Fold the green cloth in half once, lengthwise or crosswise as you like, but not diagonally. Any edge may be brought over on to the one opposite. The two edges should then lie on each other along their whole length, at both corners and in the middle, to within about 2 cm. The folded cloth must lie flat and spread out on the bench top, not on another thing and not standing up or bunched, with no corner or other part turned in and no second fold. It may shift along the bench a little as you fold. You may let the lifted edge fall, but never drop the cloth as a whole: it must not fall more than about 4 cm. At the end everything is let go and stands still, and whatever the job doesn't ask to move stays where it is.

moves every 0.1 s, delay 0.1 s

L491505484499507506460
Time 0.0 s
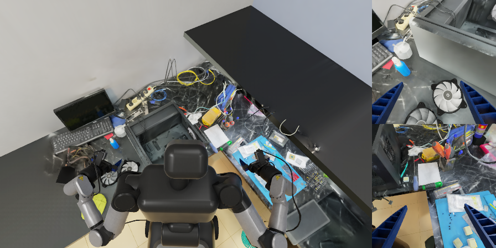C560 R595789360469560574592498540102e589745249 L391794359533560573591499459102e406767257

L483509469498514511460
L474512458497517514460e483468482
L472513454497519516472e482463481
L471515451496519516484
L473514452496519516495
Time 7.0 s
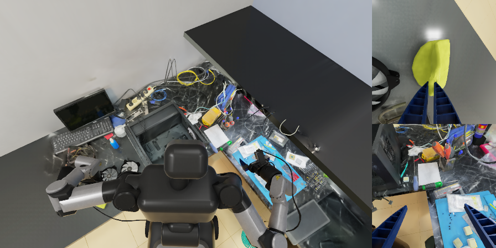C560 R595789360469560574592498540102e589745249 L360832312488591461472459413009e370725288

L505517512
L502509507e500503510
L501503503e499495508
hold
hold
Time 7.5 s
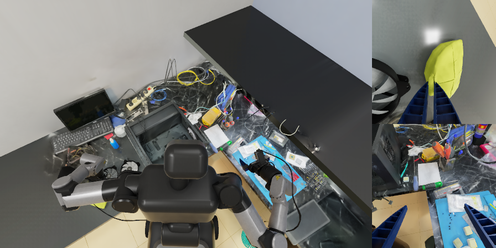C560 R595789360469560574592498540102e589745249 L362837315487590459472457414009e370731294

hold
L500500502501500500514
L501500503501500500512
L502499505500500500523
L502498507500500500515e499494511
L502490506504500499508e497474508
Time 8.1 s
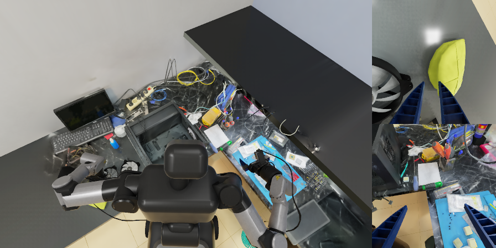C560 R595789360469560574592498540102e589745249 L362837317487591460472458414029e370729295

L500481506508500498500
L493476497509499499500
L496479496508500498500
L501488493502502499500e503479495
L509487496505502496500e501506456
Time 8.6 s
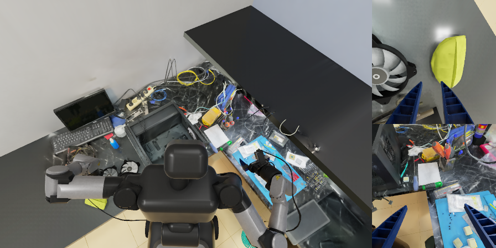C560 R595789360469560574592498540102e589745249 L362829319490596472472471409033e370710296

L502482498508500496500
L493471492512498497500
L493465489515499496500
L495477491509498498500
L497492497503498500500
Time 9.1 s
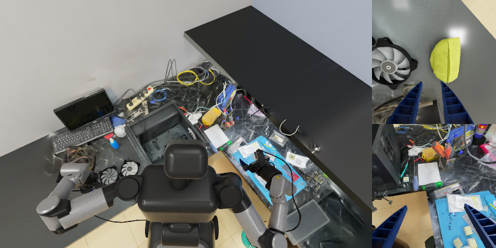C560 R595789360469560574592498540102e589745249 L362817315497599489469489406033e375712270

hold
hold
hold
hold
hold
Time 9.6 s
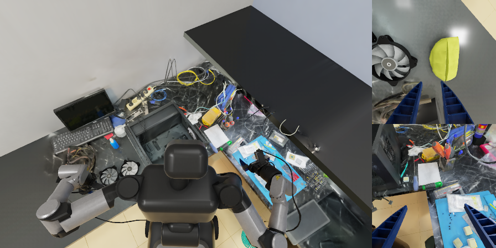C560 R595789360469560574592498540102e589745249 L362816315497599490470490405033e376712267

hold
hold
hold
hold
hold
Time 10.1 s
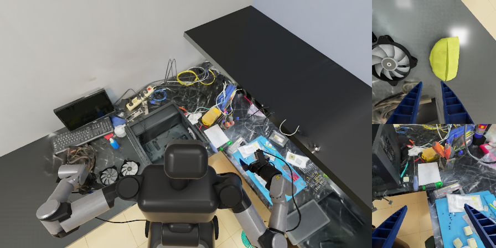C560 R595789360469560574592498540102e589745249 L362816315497600491470490405033e376712267

hold
hold
hold
hold
hold
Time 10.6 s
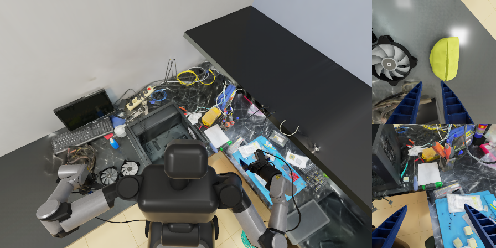C560 R595789360469560574592498540102e589745249 L362816315497600491470490405033e376712267

done
